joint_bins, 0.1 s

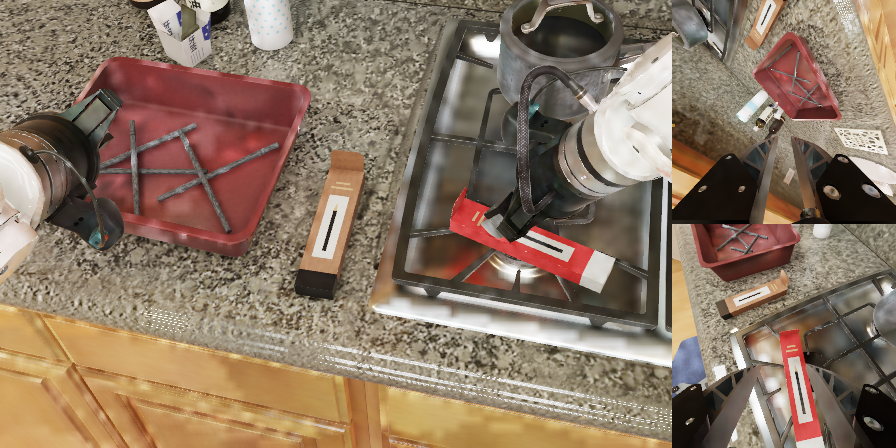R joints 21 -43 -19 -85 77 52 30, 550 -119 118, 32 40 -86, 80 -60 2, 57. L joints -98 -58 89 -122 -17 2 -27, 502 284 289, 79 8 -61, -46 73 -50, 17. Camera -13 -19 839, 60 9 -79, 6 -100 -7

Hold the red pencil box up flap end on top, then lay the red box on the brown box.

133 127 118 133 123 116 141 166 128 128 128 128 128 128 128 51
